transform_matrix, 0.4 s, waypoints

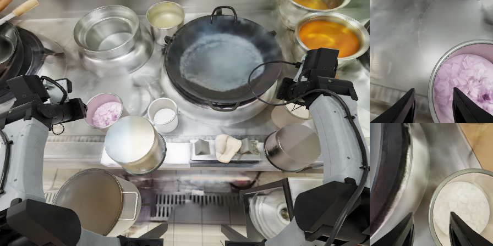R 513 -333 179, 54 -21 -81, -36 -93 -1, 41. L 451 410 183, 57 15 -81, 24 -97 -1, 41. Camera 152 -2 709, 42 5 -91, 2 -100 -5
right matrix: 0.757 -0.363 0.543 0.513 -0.299 -0.932 -0.206 -0.333 0.580 -0.007 -0.814 0.179; gripper: 0.041
left matrix: 0.787 0.241 0.568 0.451 0.190 -0.971 0.147 0.410 0.587 -0.008 -0.810 0.183; gripper: 0.041

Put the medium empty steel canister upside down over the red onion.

right matrix: 0.760 -0.362 0.540 0.516 -0.299 -0.932 -0.204 -0.334 0.577 -0.006 -0.817 0.157; gripper: 0.040
left matrix: 0.789 0.239 0.566 0.456 0.190 -0.971 0.146 0.410 0.584 -0.008 -0.812 0.162; gripper: 0.040
